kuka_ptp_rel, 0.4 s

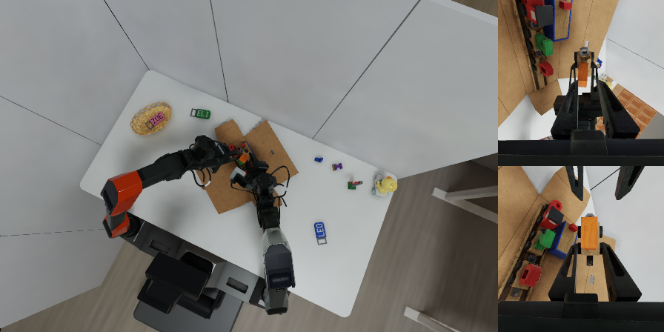R joints 31 116 -65 -28 11 -57, 439 -35 116, 66 63 -40, 66 -23 72, 29. L joints -35 118 -102 24 -8 -100, 414 13 160, 51 -56 -65, 65 -24 72, 23. Camera 224 -130 1103, 19 8 -98, 41 -91 0

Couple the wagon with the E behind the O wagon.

R: PTP_REL {A1 -5.30, A2 -11.60, A3 14.60, A4 7.85, A5 4.50, A6 11.92}
R: GRIP(18.1)
L: PTP_REL {A1 -0.09, A2 0.07, A3 -0.98, A4 1.07, A5 0.07, A6 -0.07}
L: GRIP(23.8)
